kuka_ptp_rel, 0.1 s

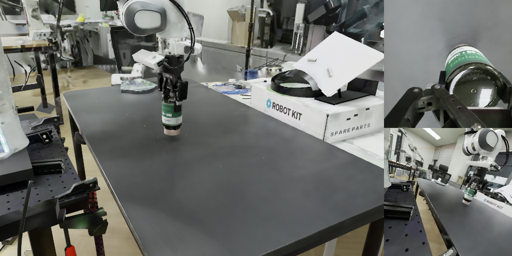R joints -3 12 -6 -139 7 152 -19, 483 -80 110, -1 2 -100, -6 100 2, 63. Camera 31 -950 435, 48 79 -38, 86 -52 0

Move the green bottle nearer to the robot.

PTP_REL {A1 0.37, A2 0.06, A3 0.15, A4 -0.37, A5 -0.04, A6 0.45, A7 0.73}
GRIP(23.7)
